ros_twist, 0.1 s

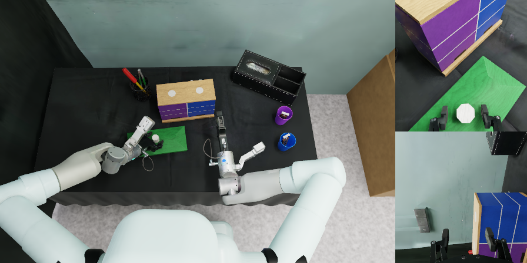R 490 -119 190, 99 13 0, 0 1 -100, 59. L 462 140 56, 57 -43 -71, -61 -79 -1, 55. Camera 46 -43 1177, 37 0 -93, 0 -100 -1

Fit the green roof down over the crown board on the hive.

right_twist: {linear: {x: 0.000, y: 0.000, z: 0.000}, angular: {x: 0.00, y: 0.00, z: 0.00}}
right_gripper: {position: 0.060}
left_twist: {linear: {x: -0.004, y: -0.001, z: -0.004}, angular: {x: -0.04, y: 0.05, z: -0.01}}
left_gripper: {position: 0.015}
